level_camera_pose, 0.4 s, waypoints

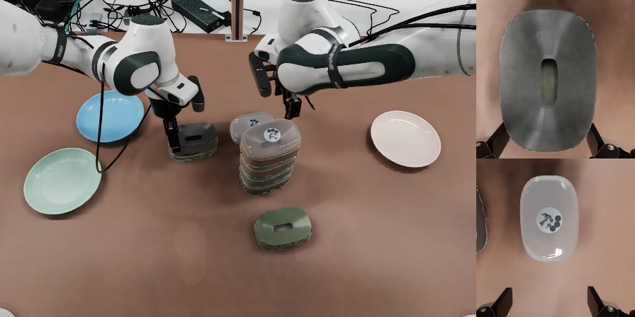R 136 716 597, 1 100 4, -24 -3 97, 88. L -174 776 517, 3 98 -21, 25 -21 -95, 88. Camera 802, 1 86 51, 100 -1 0
R534679399501600504476497597088 L457694379503598479525479405088

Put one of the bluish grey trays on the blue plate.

L457694379503598480526480405088
